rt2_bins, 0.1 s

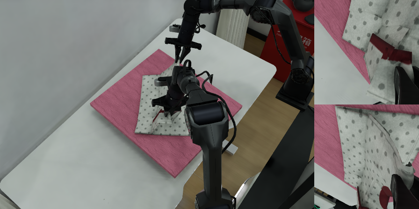R 426 -143 225, -3 43 -90, -77 -59 -25, 12. L 320 75 203, 15 12 -98, -67 -72 -19, 12. Camera -43 617 1222, 34 -44 -83, -80 -60 -1

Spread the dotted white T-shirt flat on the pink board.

0 128 128 128 128 129 128 255 127 128 128 128 128 129 255
